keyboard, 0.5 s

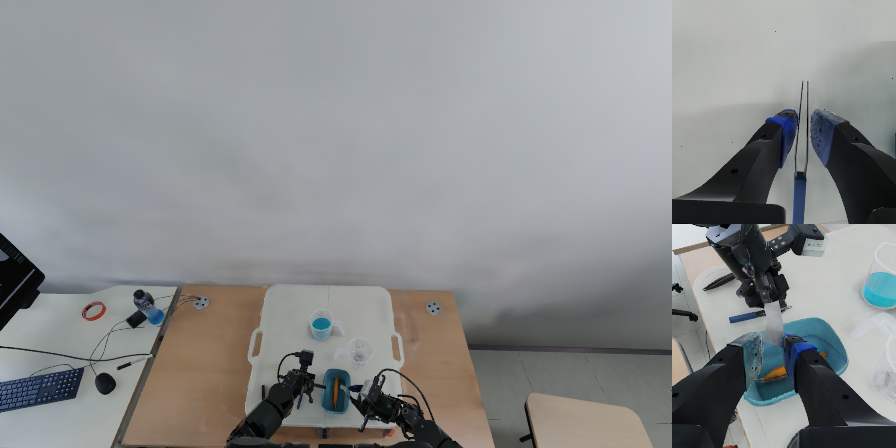R 73 1066 327, -82 35 45, 48 0 88, 11. L -69 1212 404, 9 94 34, 98 -1 -22, 10. Camera 1238, 2 72 70, 100 -3 0

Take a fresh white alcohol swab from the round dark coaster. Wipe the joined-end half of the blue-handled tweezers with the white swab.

R> a1 x11 L> a2 f11 s1 j1 x10
